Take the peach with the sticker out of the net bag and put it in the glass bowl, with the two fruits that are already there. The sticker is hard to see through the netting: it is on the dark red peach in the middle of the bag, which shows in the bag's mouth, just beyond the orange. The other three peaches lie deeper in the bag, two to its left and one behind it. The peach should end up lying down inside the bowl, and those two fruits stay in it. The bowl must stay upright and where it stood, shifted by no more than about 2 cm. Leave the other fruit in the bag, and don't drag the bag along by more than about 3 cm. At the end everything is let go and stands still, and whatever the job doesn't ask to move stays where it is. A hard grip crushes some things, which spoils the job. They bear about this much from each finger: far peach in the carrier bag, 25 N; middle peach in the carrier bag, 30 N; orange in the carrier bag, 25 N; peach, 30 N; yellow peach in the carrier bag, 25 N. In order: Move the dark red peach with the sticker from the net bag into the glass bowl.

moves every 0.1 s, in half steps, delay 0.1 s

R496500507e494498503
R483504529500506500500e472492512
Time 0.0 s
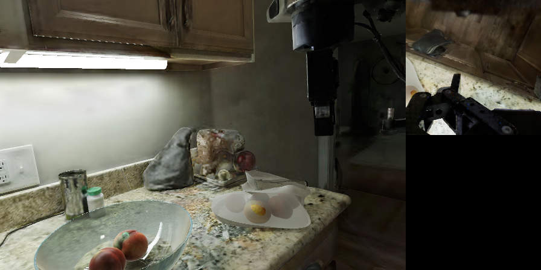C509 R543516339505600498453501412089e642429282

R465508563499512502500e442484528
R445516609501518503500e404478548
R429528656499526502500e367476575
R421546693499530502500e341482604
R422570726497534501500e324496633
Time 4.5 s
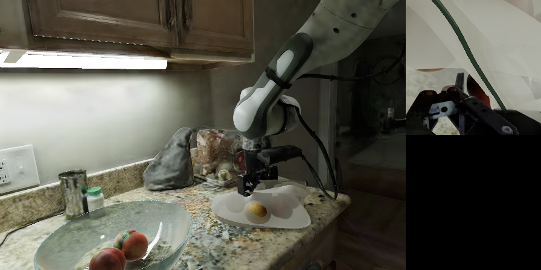C509 R537586429502600497417500444081e588455346

R493506508507498504500
R494504506505500503500
R495502504505500503500
R497502505505500503500
R497502505505500503485
R497502505505500503485
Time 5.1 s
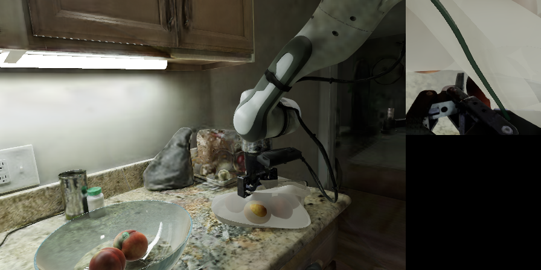C509 R537587429501600498417500444080e588456347

R498504503505500503488
hold
R502504497
R503504495
R503504495
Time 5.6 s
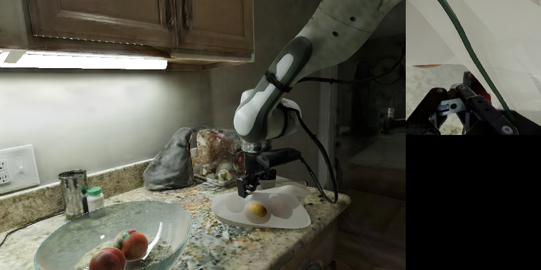C509 R536587431500600500417500444067e588456347

R504502493
R504502493
R504502493
R504502493
R506488490
R507474488
R507446488
R507420488
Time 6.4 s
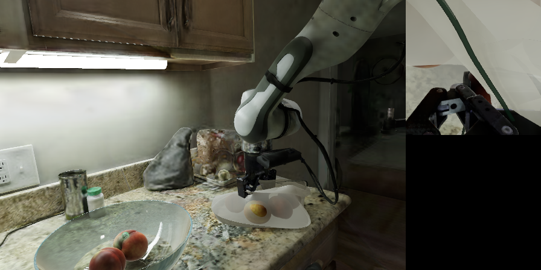C509 R536587431500600500417500444067e588455346

R506386490
R508360486
R511350486
R514350485
R514390485496500495500
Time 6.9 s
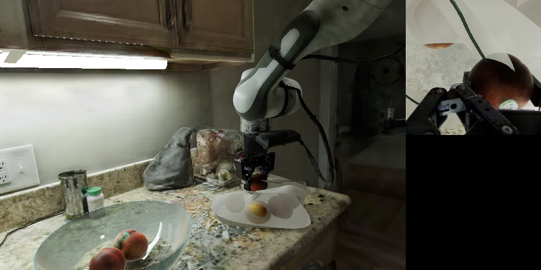C509 R535570431498600502417500444067e591449341

R515430486496500495500
R515464490496500495500
R515482490496500495500
R514486492496500495500
R513484494496500495500
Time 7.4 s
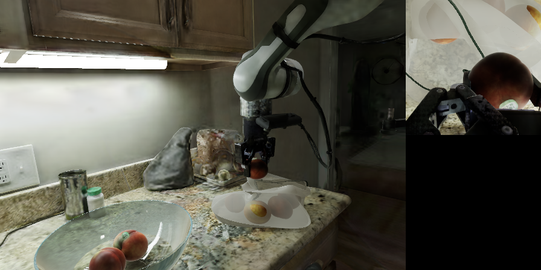C509 R535561430498600501417499444067e594445337

R511482497
R509482501
R505484503
R502490504
R500496504
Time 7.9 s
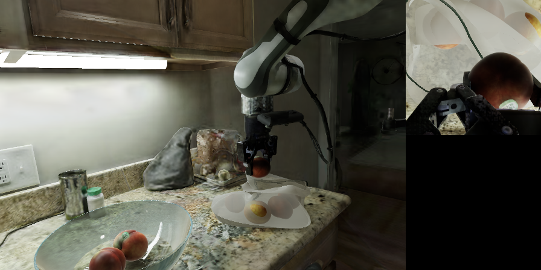C509 R537559429500600499417499444067e595444337

hold
R501504503
R501504503
R501504503
R499504502
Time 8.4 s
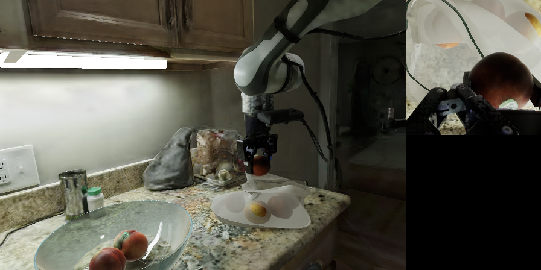C509 R537559429500600500417500444067e595444336

R499504502
R499504502
R499504502
R499504502
R497504501
R496502502
R496502502
R496500502
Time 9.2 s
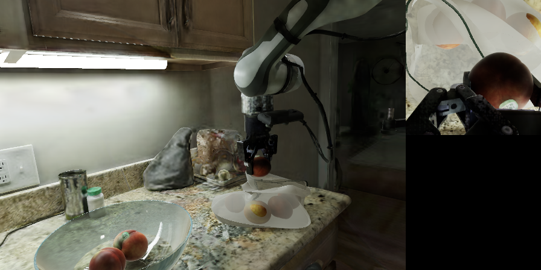C509 R537559429500600499417500444067e595444336

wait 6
R484480484500498500500
R465458468500494500500
R447456448500492500500
R438456431500492500500
R436462420
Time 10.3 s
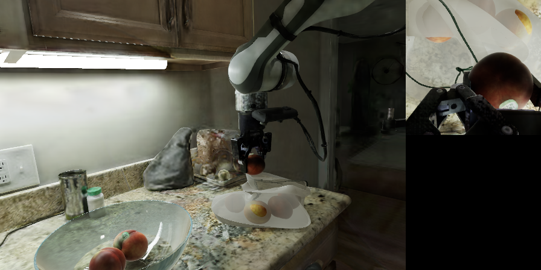C509 R531556427500600500419500441067e593444335

R438472417498496499500
R441480414498496499500
R444484414498496499500
R467488434
R468490432498496499500
